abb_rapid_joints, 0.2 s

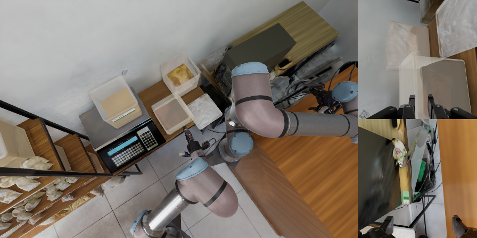R joints -53 -100 108 -82 -72 -209, -143 -684 378, 40 -9 -91, -82 41 -40, 88. L joints -7 -40 129 -228 -31 234, 294 -238 155, 80 -49 -33, -29 17 -94, 22. Camera 161 5 1268, 17 -23 -96, -80 -60 0
T_ROB_R: MoveAbsJ [-53.2,-100.1,108.2,-82.5,-71.8,-209.3], vmax, fine, tool0;
T_ROB_R: g_MoveTo 87.6;
T_ROB_L: MoveAbsJ [-7.5,-40.2,129.0,-228.3,-31.1,234.2], vmax, fine, tool0;
T_ROB_L: g_MoveTo 21.8;

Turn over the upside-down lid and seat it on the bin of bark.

T_ROB_L: MoveAbsJ [-7.5,-40.6,128.9,-227.4,-31.2,233.7], vmax, fine, tool0;
T_ROB_L: g_MoveTo 21.7;
